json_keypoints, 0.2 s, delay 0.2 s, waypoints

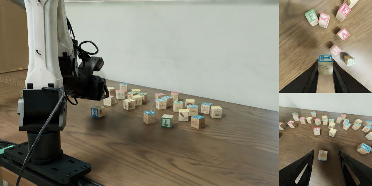R 337 -68 79, 85 15 -50, 19 -98 3, 59. L 472 263 84, 21 -20 -96, -63 -77 2, 30. Camera -368 -766 341, 77 59 -25, 61 -79 1
{"right": {"points": [234.7, -85.4, 138.7, 329.9, -28.9, 77.9, 344.7, -106.4, 80.2]}, "left": {"points": [447.2, 286.9, 199.1, 456.4, 243.8, 84.8, 487.9, 282.1, 83.6]}}

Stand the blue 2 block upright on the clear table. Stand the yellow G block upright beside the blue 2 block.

{"right": {"points": [361.5, -202.2, 186.2, 412.1, -132.8, 93.4, 452.7, -201.3, 98.7]}, "left": {"points": [363.5, 158.9, 215.1, 389.7, 132.0, 99.5, 395.8, 170.8, 98.5]}}
